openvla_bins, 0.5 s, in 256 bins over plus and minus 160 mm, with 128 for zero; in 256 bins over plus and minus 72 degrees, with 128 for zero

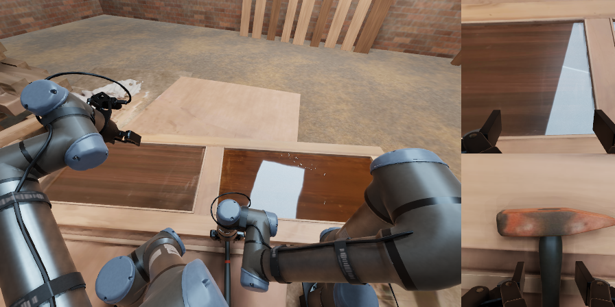R -15 377 817, -2 64 77, 100 2 2, 52. L -374 -39 678, 2 24 97, 100 8 -4, 87. Camera 882, 2 -69 -72

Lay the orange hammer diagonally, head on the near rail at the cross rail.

128 128 128 128 128 128 1 128 128 128 128 128 128 254
